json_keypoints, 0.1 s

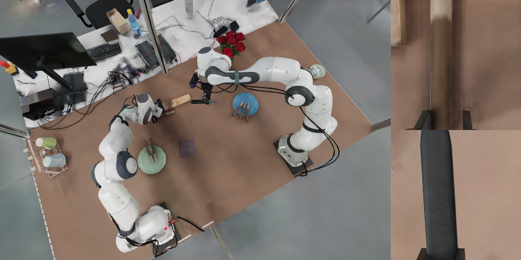R 498 -116 234, -36 6 -93, 65 -69 -30, 26. L 641 250 21, 0 0 -100, -100 8 0, 32. Camera 56 210 1343, 26 -14 -96, -46 -89 0
{"right": {"points": [540.6, -123.4, 346.0, 482.5, -99.6, 241.2, 512.7, -131.6, 227.4]}, "left": {"points": [641.5, 249.9, 141.1, 615.2, 252.4, 21.1, 667.2, 248.2, 21.0]}}

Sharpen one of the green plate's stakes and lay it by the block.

{"right": {"points": [540.6, -123.4, 346.0, 491.1, -108.8, 237.2, 504.2, -122.7, 231.2]}, "left": {"points": [640.1, 251.2, 183.4, 609.8, 255.9, 63.4, 670.2, 247.6, 63.4]}}
